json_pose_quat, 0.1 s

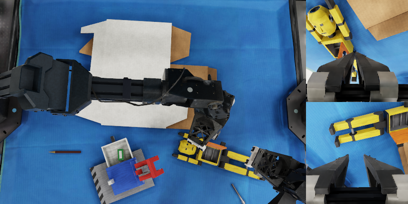R -143 -261 128, 13 5 -99, 46 88 10, 24. L -57 -143 75, -24 -18 -95, 82 -56 -10, 0. Camera -129 24 789, 20 -2 -98, 1 -100 2
{"right": {"position": [-0.143, -0.261, 0.128], "rotation": [0.056, 0.240, 0.968, 0.038], "gripper": 0.024}, "left": {"position": [-0.057, -0.143, 0.075], "rotation": [0.021, 0.871, 0.467, -0.151], "gripper": 0.000}}

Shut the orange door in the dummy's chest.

{"right": {"position": [-0.142, -0.268, 0.116], "rotation": [0.070, 0.215, 0.974, 0.028]}, "left": {"position": [-0.060, -0.146, 0.090], "rotation": [0.028, 0.871, 0.464, -0.161]}}
